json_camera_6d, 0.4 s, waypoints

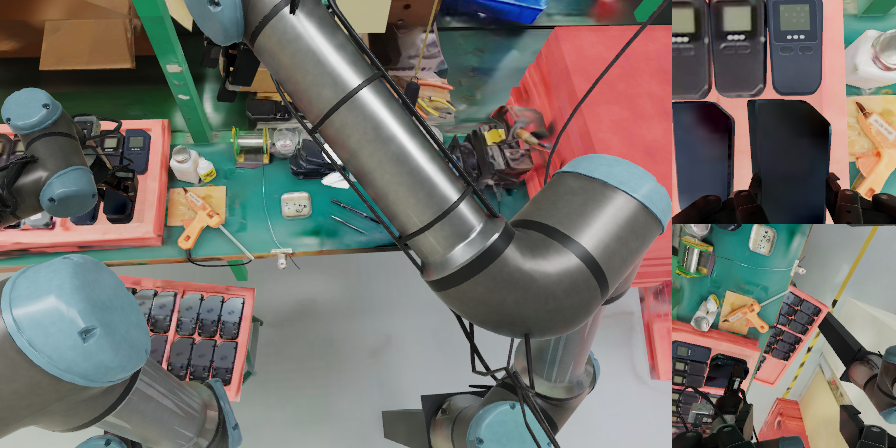R -169 -203 646, -42 62 66, 43 78 -46, 72. L -465 -60 969, -2 36 93, 100 -3 3, 53. Camera 1035, 5 -38 -92
{"right": {"position": [-0.169, -0.203, 0.646], "rotation": [0.798, -0.085, 0.597, 0.428, 0.776, -0.462], "gripper": 0.072}, "left": {"position": [-0.465, -0.060, 0.969], "rotation": [-0.038, -0.932, 0.360, 0.999, -0.029, 0.031], "gripper": 0.053}}

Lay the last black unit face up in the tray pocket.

{"right": {"position": [-0.169, -0.203, 0.646], "rotation": [0.797, -0.085, 0.597, 0.429, 0.777, -0.462], "gripper": 0.072}, "left": {"position": [-0.475, -0.059, 0.968], "rotation": [-0.064, -0.925, 0.374, 0.996, -0.039, 0.075], "gripper": 0.012}}
